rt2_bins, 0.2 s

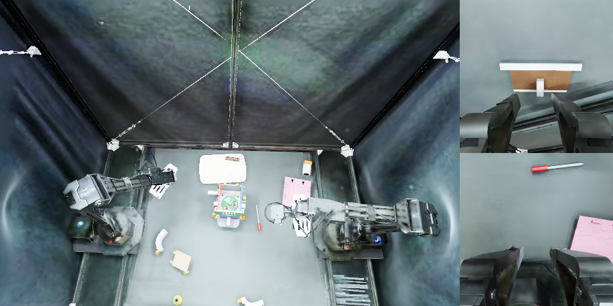R 27 -262 177, 0 2 -100, 100 -1 0, 32. L 211 311 53, 23 37 -90, -88 48 -2, 36. Camera -212 12 1254, 44 -1 -90, 2 -100 2

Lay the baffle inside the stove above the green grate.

0 128 128 128 128 128 128 127 129 132 121 128 128 128 114
